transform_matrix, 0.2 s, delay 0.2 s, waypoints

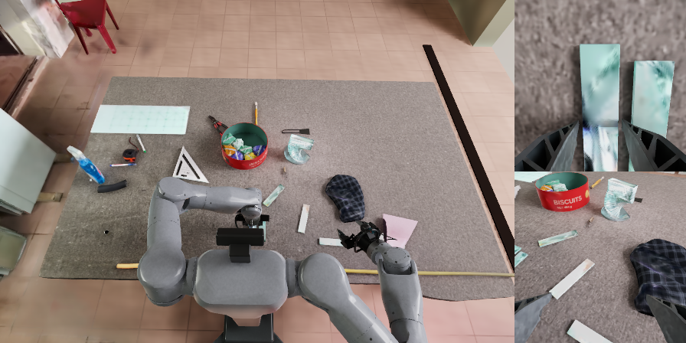R 249 -389 207, 73 33 -59, 40 -92 -2, 82. L 313 -21 13, 0 -1 -100, 0 -100 1, 36. Camera -151 -35 1303, 50 0 -86, 1 -100 1
right matrix: 0.549 0.400 0.734 0.249 0.222 -0.916 0.333 -0.389 0.806 -0.020 -0.592 0.207; gripper: 0.082
left matrix: 1.000 -0.001 -0.003 0.313 -0.001 -1.000 -0.005 -0.021 -0.003 0.005 -1.000 0.013; gripper: 0.036

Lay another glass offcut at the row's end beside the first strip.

left matrix: 1.000 -0.001 -0.005 0.313 -0.001 -1.000 -0.005 -0.019 -0.005 0.005 -1.000 0.031
